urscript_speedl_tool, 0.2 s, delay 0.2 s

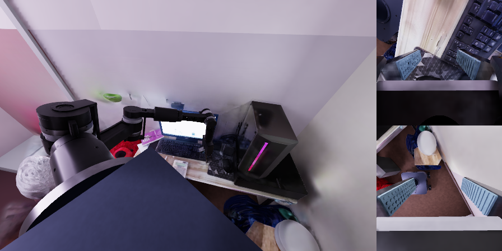R 568 367 -172, 2 100 -1, 74 -2 -67, 84. L 128 766 501, 2 100 6, -23 -5 97, 71. Base. Head 43 43. Camera 867, 0 67 74, 100 0 0

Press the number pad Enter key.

speedl(in_tool([0.000, 0.000, 0.000, 0.00, 0.00, 0.00]), a=5) # right
rq_move(0) # right
speedl(in_tool([-0.001, -0.010, -0.004, 0.02, 0.01, 0.01]), a=5) # left
rq_move(0) # left
set_base([0.000, 0.000, 0.00])
set_head([0.00, 0.00])
